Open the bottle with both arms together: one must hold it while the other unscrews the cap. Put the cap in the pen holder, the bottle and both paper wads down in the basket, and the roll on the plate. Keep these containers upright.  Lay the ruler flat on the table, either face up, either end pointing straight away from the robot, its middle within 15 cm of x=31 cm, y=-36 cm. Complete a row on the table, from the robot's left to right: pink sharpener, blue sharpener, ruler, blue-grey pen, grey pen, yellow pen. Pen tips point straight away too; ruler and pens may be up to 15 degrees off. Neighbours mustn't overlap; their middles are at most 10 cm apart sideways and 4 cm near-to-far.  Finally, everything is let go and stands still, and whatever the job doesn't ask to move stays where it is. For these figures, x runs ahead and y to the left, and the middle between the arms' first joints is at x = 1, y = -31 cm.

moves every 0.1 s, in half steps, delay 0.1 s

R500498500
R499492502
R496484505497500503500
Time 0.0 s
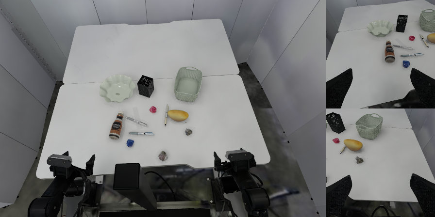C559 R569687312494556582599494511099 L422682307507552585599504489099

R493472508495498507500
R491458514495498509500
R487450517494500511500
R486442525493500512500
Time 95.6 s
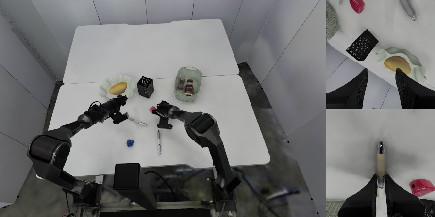C559 R507740385504592538400500510010 L448705387521566572416550479046

R504486495498502499491
R504468495497504501491
R504452495499506502491
R500434496500506504491
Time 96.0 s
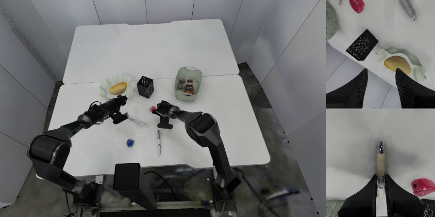C559 R508739385505593537401501511010 L448705387521566572416550479046

R494440500502504505491
R491456501
R493470502
R493476502
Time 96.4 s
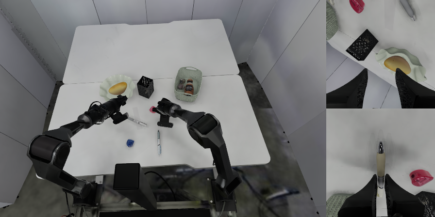C559 R508734384505593537401501513010 L448705387521566572416550479046

R493476502
R493476502
R494480500
R494486500
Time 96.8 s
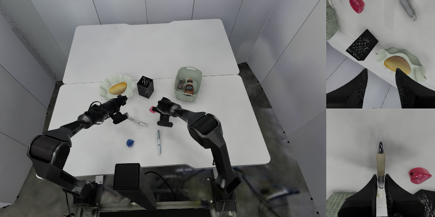C559 R508733385505593537401500513010 L448705387521566572416550479046

R496494499
R496498499
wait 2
R501500498497506501491 L502502501
R504500495497510503491 L502504501497500501500
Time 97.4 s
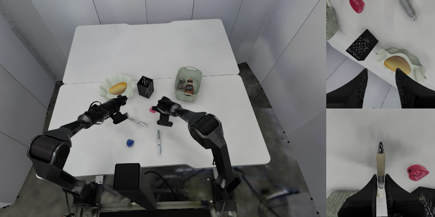C559 R508731385504593538401499513010 L448705387521566572416550479046

R508500490495524507491 L504506501
R512500485494534511491 L506508502497500503500
R515498482493544512491 L506510502494500504500
R517498479491546514491 L506512502494500504500
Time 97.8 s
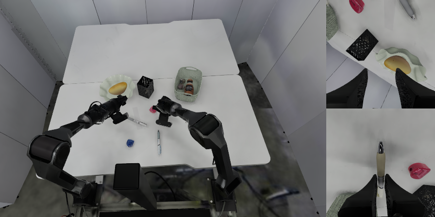C559 R508731383505593535403496524010 L448704387521566573416550479046

R519500477491550514491 L506516502492500503500
R520502476491550514491 L508520501490500503500
R522502476491552514491 L513524501489500506500
R523504474489552513491 L515528499486500508500
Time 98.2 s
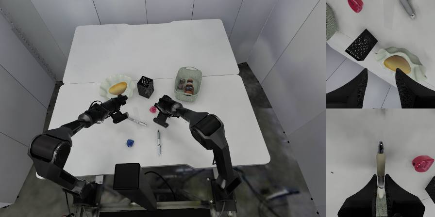C559 R510729380507595530413491548010 L448705388520567572415548479046

R521504472489552511491 L515530499486500508500
R521504472488552510491 L513530501486500508500
R521504472488552510491 L513530501486500508500
R521502472488552510491 L515530499486500508500
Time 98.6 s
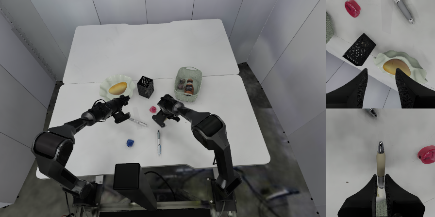C559 R512729376508597523432489573010 L450708388518571568413544477046

R520502471490552509491 L515530499486502510500
R518502470490552509491 L515530499486502510500
R518502470489552506491 L514530497486502510500
R518500470489552506491 L515532495486502510500
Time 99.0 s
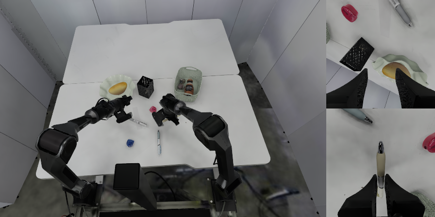C559 R514728373508598517452489587010 L452710388516574565412540476046

R518500468489554506491 L517532496484500509500
R516500470489554506491 L517532496484500509500
R516500470487554506491 L517532496485500511500
R515500467488552504491 L515532493485502511500
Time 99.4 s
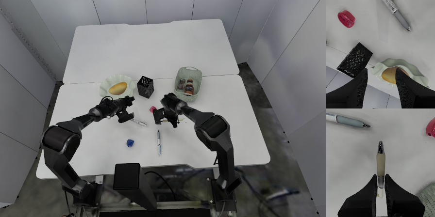C559 R515726368508599510478492597010 L454713388513578561410535474046

R515502467488552504491 L515532493485502511500
R515504467488552504491 L513532494485502511500
R514510469489554502491 L514532492485502511500
R512514468487554501491 L514532490485502511500
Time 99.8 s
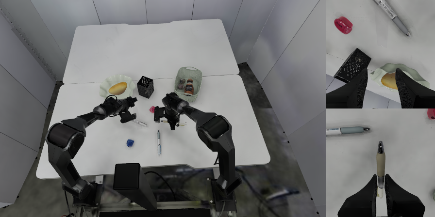C559 R516726364508600502505497600010 L455717388510582556408529473046

R512516468487554499491 L515530489485500511500
R512518468487554499491 L515530489485500511500
R512518468487552499491 L515530489485502511500
R511518470487552499491 L512530490485502511500
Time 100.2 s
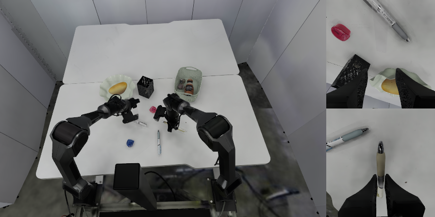C559 R517727360507600495532503595010 L457720388506585552407523473046

R511518470486552497491 L512530490485502511500
R510516469486554497491 L513530488485502511500
R510516468486554497491 L514530486485500511500
R511518466487554495491 L514530486485500511500
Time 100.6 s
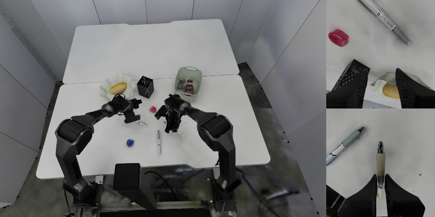C559 R518729355505599488557507582010 L459722388503588548405518473046

R510516468485552494491 L514528486486500510500
R510514469486552492491 L512526485486502510500
R510514469486552492491 L513526483487502512500
R510514468486552492491 L513526483485502511500
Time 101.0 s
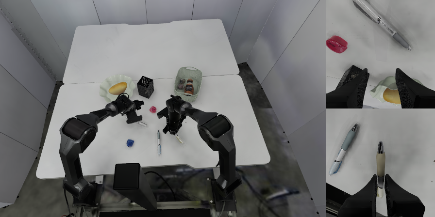C559 R518730351503598481577510563010 L461725387500590544405513473046

R510514468484552492491 L513528483485500511500
R508514467485552490491 L511528483485500511500
R508512467485552490491 L510524485488500510500
R508512467483552489491 L508520484490500509500
